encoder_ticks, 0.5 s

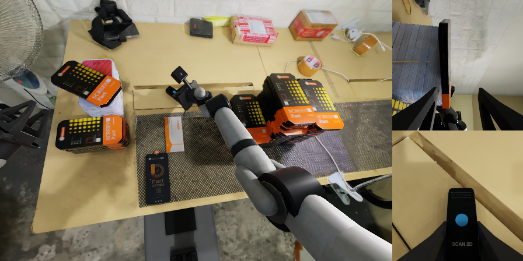R joints -26 -13 2 -39 -30 12 -36, 633 -5 16, 51 54 -67, 73 -69 0, 30. L joints 3 44 14 -77 116 54 -24, 505 367 162, 85 -52 0, 0 0 100, 44. Camera 264 40 583, 34 -17 -93, -12 -98 14
1747,1900,2072,1604,1707,2182,1634,30,2086,2554,2212,1167,3368,2665,1774,44

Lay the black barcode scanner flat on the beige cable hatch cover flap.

1748,1897,2067,1602,1708,2176,1631,54,2087,2542,2230,1167,3360,2676,1782,46
